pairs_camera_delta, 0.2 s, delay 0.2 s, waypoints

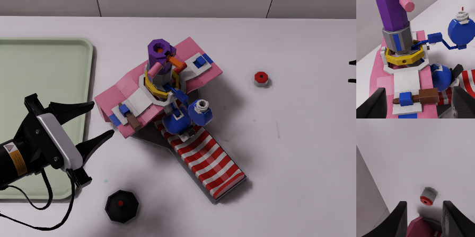R 335 -85 876, -55 -4 83, -2 100 4, 27. L -129 4 738, 75 -40 53, 57 79 -22, 52. Camera 864, -1 -43 -90

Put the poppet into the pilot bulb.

R: position x=+61 y=+7 z=+41 rotation rx=-18.0 ry=-2.6 rz=+34.2 grip=+1 | L: rotation rx=-0.4 ry=-0.2 rz=-0.1 grip=+1
